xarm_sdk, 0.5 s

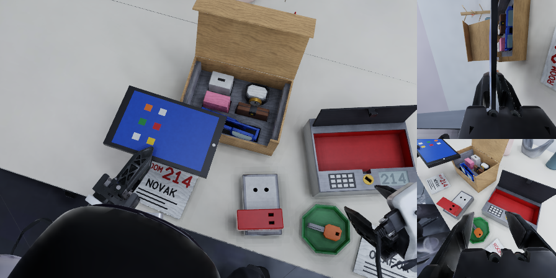R 248 -219 128, 49 61 -62, 78 -63 -1, 52. L 214 100 111, 97 -25 -6, -5 5 -100, 8. Camera 96 -36 669, 29 10 -95, 33 -94 0
right.set_servo_cartesian([248.3, -219.1, 128.4, -179.1, -51.6, 50.4])
right.set_gripper_position(537)
left.set_servo_cartesian([214.1, 100.5, 111.0, -93.7, 1.8, -104.4])
left.set_gripper_position(82)

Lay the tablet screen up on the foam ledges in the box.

right.set_servo_cartesian([248.4, -219.2, 128.4, -179.1, -51.6, 50.4])
right.set_gripper_position(544)
left.set_servo_cartesian([243.6, 68.4, 118.4, -92.1, 2.3, -104.4])
left.set_gripper_position(0)
